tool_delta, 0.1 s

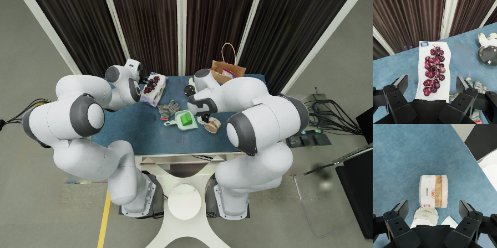R 148 1020 574, 23 97 -13, -52 1 -85, 80. L -236 930 757, 21 80 56, 94 0 -35, 78. Camera 1159, 1 89 46, 100 -1 0

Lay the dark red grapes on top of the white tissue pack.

R500500500 L489503504501496499499
